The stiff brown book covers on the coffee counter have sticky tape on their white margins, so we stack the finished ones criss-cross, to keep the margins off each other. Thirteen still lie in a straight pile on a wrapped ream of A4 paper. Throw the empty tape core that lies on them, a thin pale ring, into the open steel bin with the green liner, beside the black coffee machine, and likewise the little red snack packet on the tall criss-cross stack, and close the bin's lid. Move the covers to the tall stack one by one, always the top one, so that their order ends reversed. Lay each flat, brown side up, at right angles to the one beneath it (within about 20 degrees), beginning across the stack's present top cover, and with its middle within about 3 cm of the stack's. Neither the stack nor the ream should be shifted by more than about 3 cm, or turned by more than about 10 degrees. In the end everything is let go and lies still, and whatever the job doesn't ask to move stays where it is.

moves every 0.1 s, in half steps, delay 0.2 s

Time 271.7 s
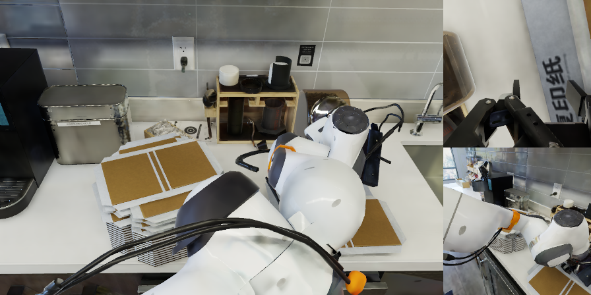C538 R575677445515586548477551417055e510592314

R500548500
R500544500
R501532502
R501516504
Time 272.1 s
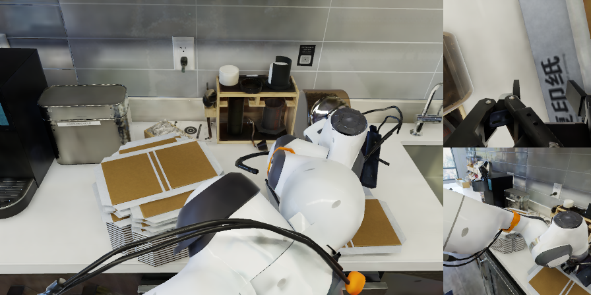C538 R575680445515587548476550417055e511593315

R501500504
hold
hold
R497498497
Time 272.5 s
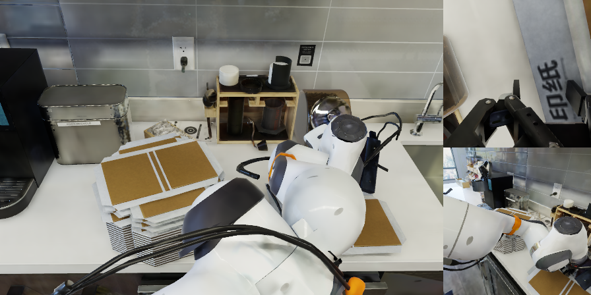C538 R575683445515587548475550417055e511595316

R499498496
R499498496
R499498496
R499498496
R499498496
R499498496
R499470498
R498442501
R480406504498496501500
R463378505498492501500
R416370502497482503500
R376374501497474503500
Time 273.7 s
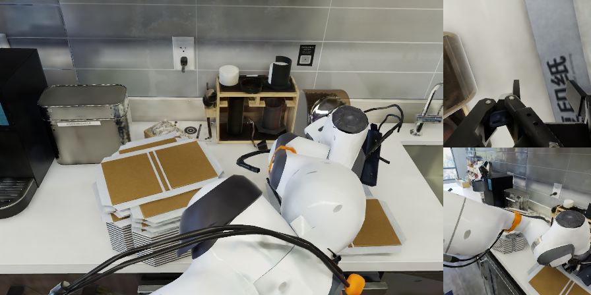C538 R575676447515586548476551417055e510593315

R343388495497466503500
R326400488497462503500
R320412483496460501500
R319418479494460499500e436408457
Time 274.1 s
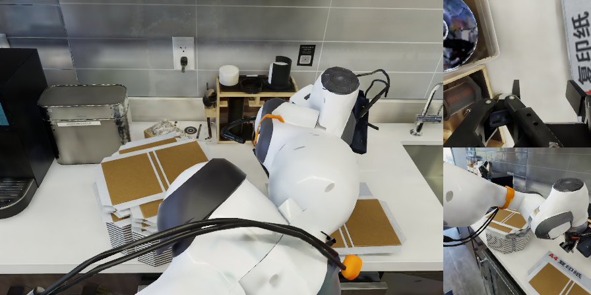C538 R559656451509586551484552416055e506583312

R316432481496462498500e433414462
R313444481496464498500
R310464484495466497500
R308478485495468497500
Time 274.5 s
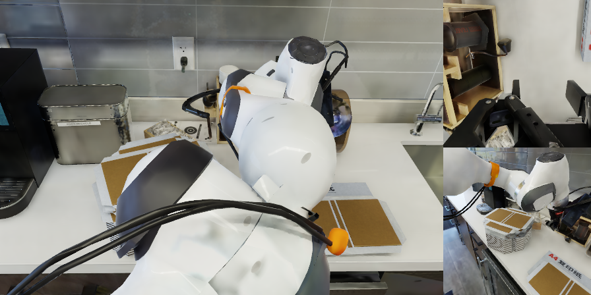C538 R533643453499586552499552414055e499573307

R311494488497470497500
R313502491497472497500
R316504494500474497500
R317502501502476499500
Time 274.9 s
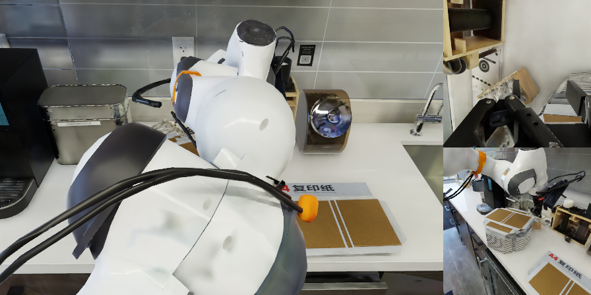C538 R503639454491587549513550414055e492566306

R315500505502476499500
R313498509503478497500
R327502511504480499500
R343508511504482499500
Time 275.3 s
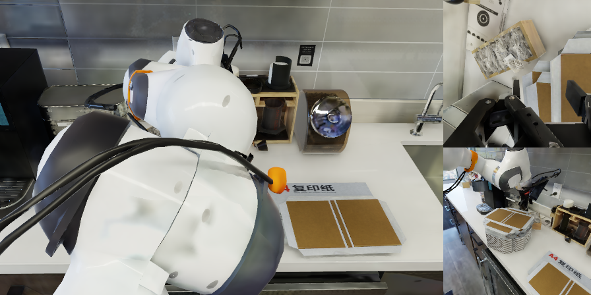C538 R474640455484587546526549417055e487563308

R394526507504488499500
R441540507503494497500e472498523
R482550507e483502520
R502550506
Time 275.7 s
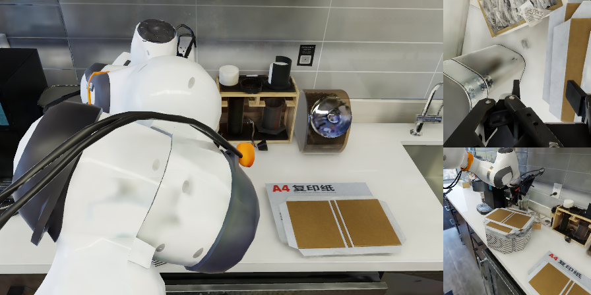C538 R450643456479587544534549420055e482562313

R505536506506502498500
R502522506506502498500
R499514506
R498510507
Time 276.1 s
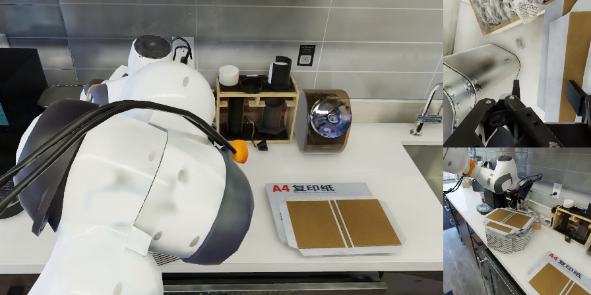C538 R449651456480588544534548419055e481563315

R496510508
R496512508
R495508507
R495506507
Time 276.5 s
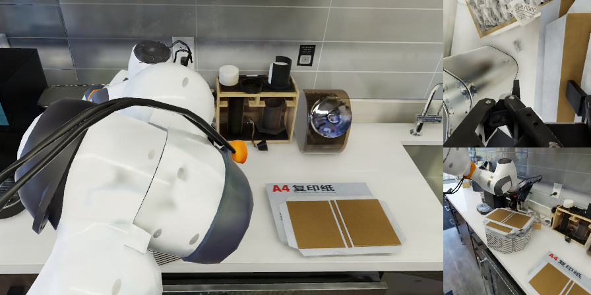C538 R449653456481588544534548419055e481563316

R495506504
R495506504
R495506504
R495506504
R495506504
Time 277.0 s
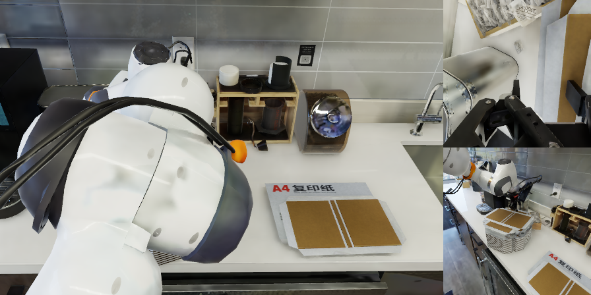C538 R449653456481587545534549420055e481563316

R496504501
R497502500
hold
hold
